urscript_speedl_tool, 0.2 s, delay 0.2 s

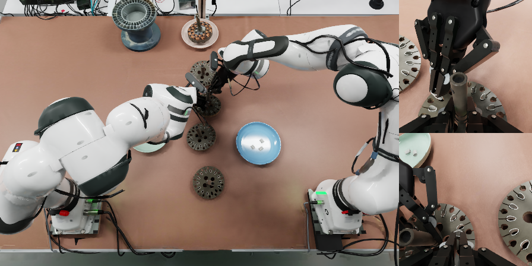R 48 991 565, -54 81 -23, 3 29 96, 8. L 40 988 521, 63 71 31, 58 -16 -80, 18. Camera 1043, 0 94 34, 100 0 0

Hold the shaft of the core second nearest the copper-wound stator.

speedl(in_tool([-0.009, 0.006, 0.011, 0.00, 0.00, 0.00]), a=5) # right
rq_move(254) # right
speedl(in_tool([0.000, 0.000, 0.000, 0.00, 0.00, 0.00]), a=5) # left
rq_move(255) # left
